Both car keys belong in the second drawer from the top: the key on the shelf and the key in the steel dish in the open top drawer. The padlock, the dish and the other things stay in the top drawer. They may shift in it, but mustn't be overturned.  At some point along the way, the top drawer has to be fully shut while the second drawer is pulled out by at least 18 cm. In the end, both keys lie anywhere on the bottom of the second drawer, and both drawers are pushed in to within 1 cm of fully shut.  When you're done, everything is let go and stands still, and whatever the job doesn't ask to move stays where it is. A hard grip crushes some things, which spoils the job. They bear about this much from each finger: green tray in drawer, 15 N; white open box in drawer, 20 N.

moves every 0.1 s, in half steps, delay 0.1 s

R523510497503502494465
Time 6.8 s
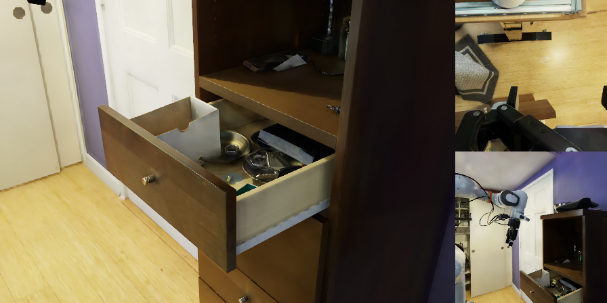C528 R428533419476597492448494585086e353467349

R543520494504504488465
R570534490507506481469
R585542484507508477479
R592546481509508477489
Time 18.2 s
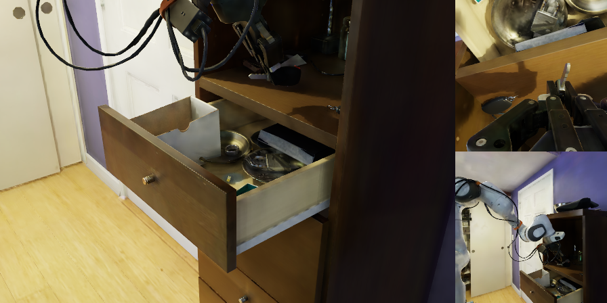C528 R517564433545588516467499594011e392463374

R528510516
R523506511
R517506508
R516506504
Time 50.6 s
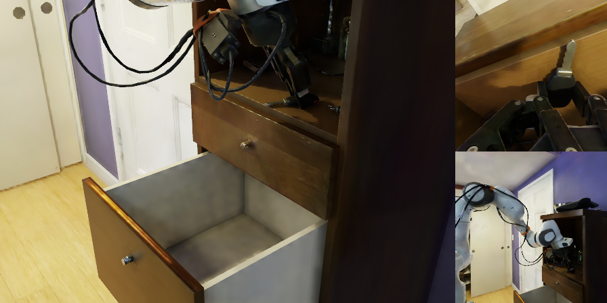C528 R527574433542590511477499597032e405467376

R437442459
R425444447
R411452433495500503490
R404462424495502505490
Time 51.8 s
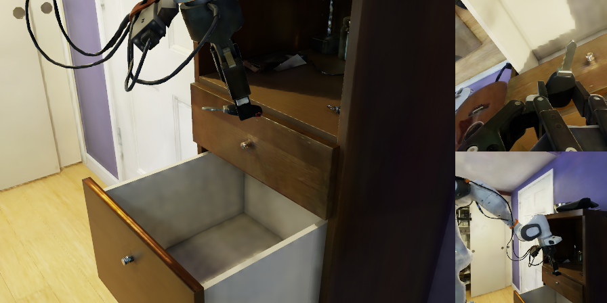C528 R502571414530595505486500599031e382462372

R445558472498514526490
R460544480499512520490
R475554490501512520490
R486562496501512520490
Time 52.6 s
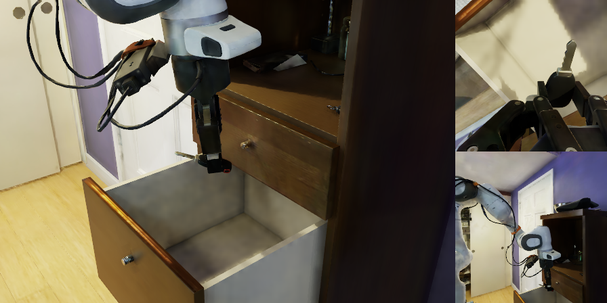C528 R491593409510600500496500600031e393463373

R513576506502514516490
R516560504500512514490
R519566507501508510490
R525568508501506506490
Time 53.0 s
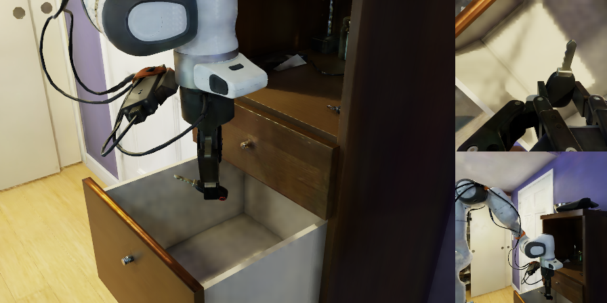C528 R490604409502600500502500600031e403466375

R525576510499504504490
R523560507
R525566510
R529568512
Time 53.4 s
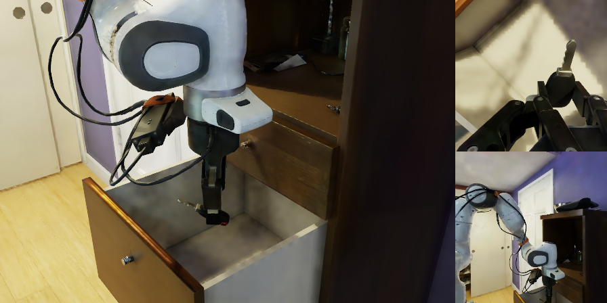C528 R491616409499600500503500600031e414471376

R530576514
R526562514
R528566514
R530570514
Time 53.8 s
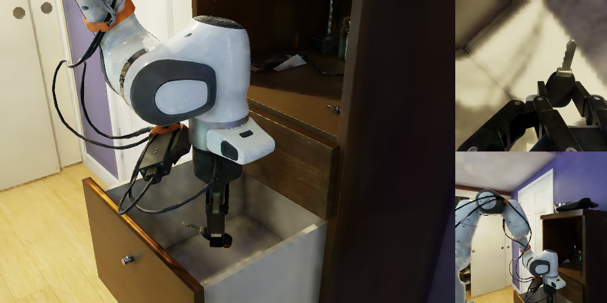C528 R492628411499600500503500600031e423476379

R530578514
R529564512
R528568514
R531564512
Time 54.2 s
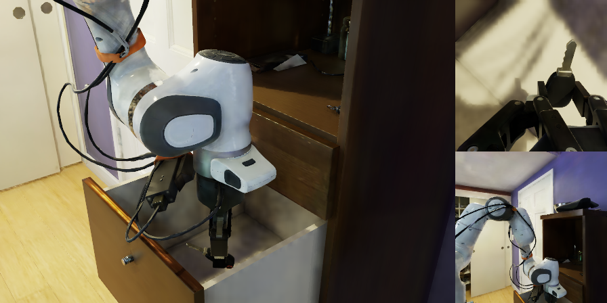C528 R493640411499600500503500600031e431483382

R531560512
R531554512
R529540512
R527530512
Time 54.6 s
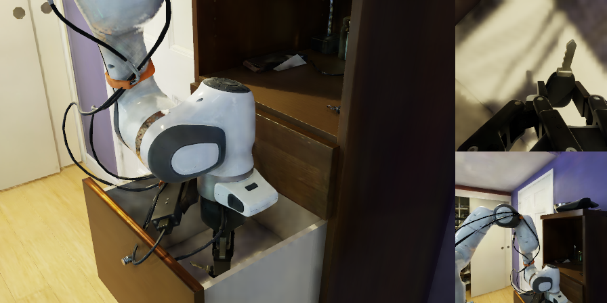C528 R494650412499600500503500600031e438490384

R527522512
R525514510
R523512509
R521510507
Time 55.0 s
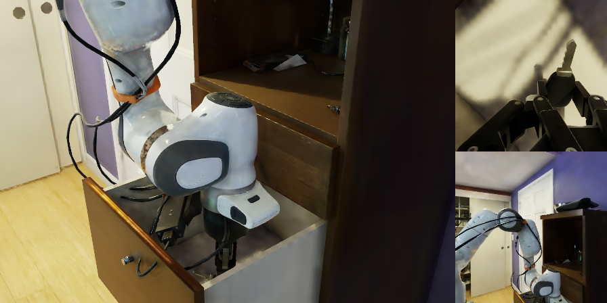C528 R495654413499600500503500600031e440494386

R521508507
R521508507
R521504507
R519500507
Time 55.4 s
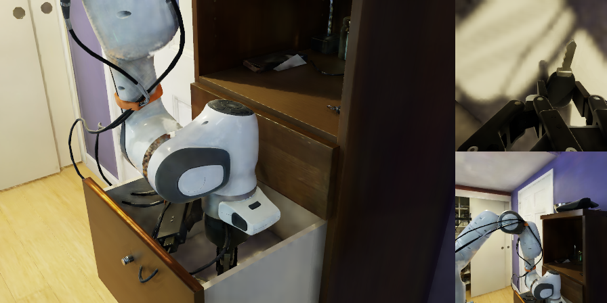C528 R496657413499600500503500600031e442496386

R519494507
R519490507
R517490506
R517490506
R517490506
R517490506
R515490506
R515490506
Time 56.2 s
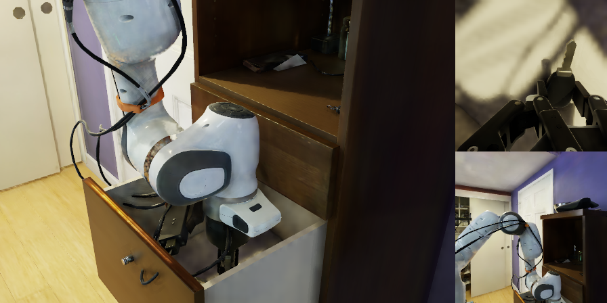C528 R496658413499600500503500600031e442497387

R514490504
R512492504
R510492503
R510492503
R508492503
R508492503
R508492501
R508492501
R508492501
R508492501
R508492503
R508492503
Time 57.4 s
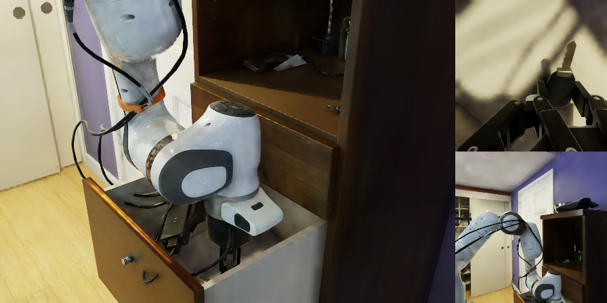C528 R497657414500600500503500600031e442497387

R506494501
R502494500
R500496500
R500496500
R500496500500502502516
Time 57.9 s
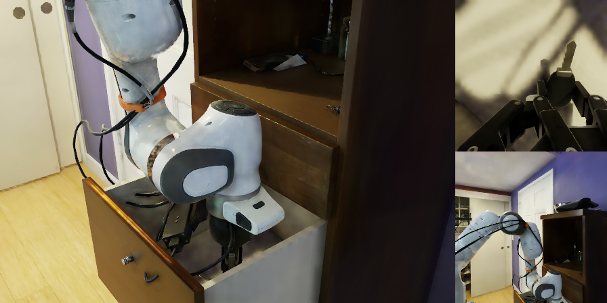C528 R498657414500600500503500600031e442497387

R500496500500502502516
R500496500500502502516
R500496500500500502509
R500496500
